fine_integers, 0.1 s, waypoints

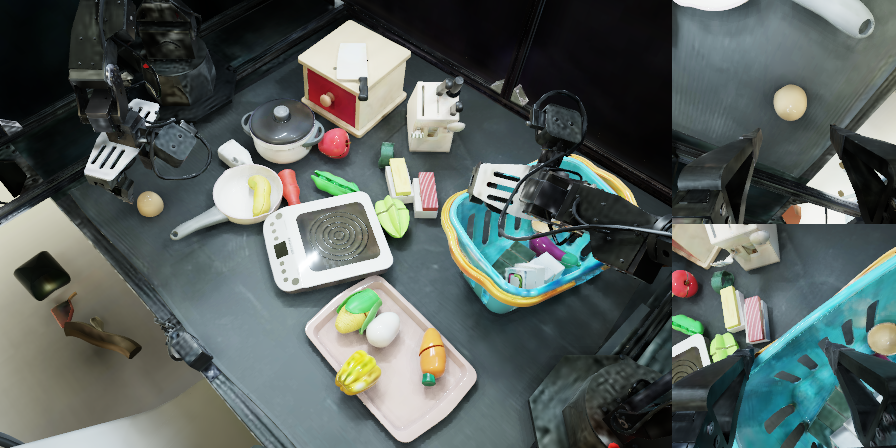R 131 -159 131, 40 60 -69, 61 -74 -28, 60. L -214 271 77, 1 2 -100, -87 -48 -2, 60. Camera -391 -363 772, 40 41 -82, 71 -70 -1
13078,-15874,13081,-23980,-7146,-8212,6040,-21369,27084,7678,-26897,15846,43,6040

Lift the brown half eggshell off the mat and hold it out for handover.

13079,-15874,13082,-23981,-7145,-8211,6040,-21176,27375,4880,-26949,15858,76,6040
